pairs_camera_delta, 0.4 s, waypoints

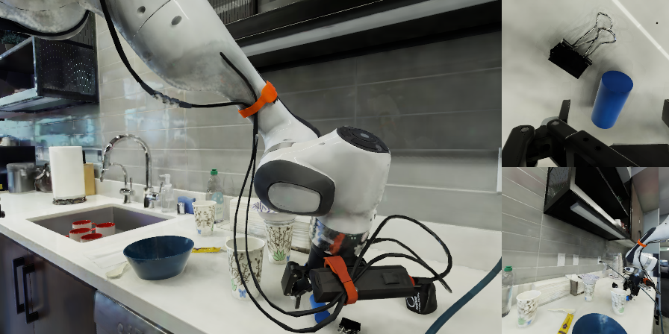R 130 260 539, -4 87 49, -99 2 -11, 89. Camera 337, -1 -100 -9

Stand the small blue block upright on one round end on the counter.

position x=+4 y=+13 z=+9 rotation rx=+0.1 ry=-0.2 rz=-0.3
